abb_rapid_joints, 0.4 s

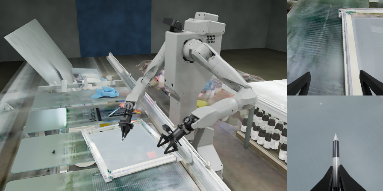R joints -35 -10 66 76 -36 -40 0, 573 228 33, 38 59 -71, 84 -55 -1, 10. L joints -39 48 26 -104 53 25 1, 459 598 127, 82 6 -57, 8 -100 0, 71. Camera 977 1693 880, -33 -88 -34, -94 35 0
T_ROB_R: MoveAbsJ [-35.3,-10.4,66.4,76.4,-35.7,-40.0,0.5], vmax, fine, tool0;
T_ROB_R: g_MoveTo 10.0;
T_ROB_L: MoveAbsJ [-38.5,47.5,25.7,-104.4,52.8,25.2,0.9], vmax, fine, tool0;
T_ROB_L: g_MoveTo 71.5;

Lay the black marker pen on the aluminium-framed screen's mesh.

T_ROB_R: MoveAbsJ [-35.4,-10.0,67.4,74.6,-35.7,-38.1,0.8], vmax, fine, tool0;
T_ROB_R: g_MoveTo 0.0;
T_ROB_L: g_MoveTo 72.4;
